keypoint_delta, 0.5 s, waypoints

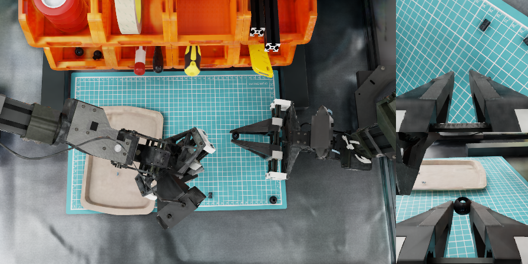R 101 727 129, -99 0 10, 10 0 99, 13. L 21 740 61, 56 82 -11, -72 41 -56, 11. Camera 800, 3 98 18, 100 -3 0

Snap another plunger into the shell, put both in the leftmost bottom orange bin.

R500500500501500513498500487 L573496454388533530413549506
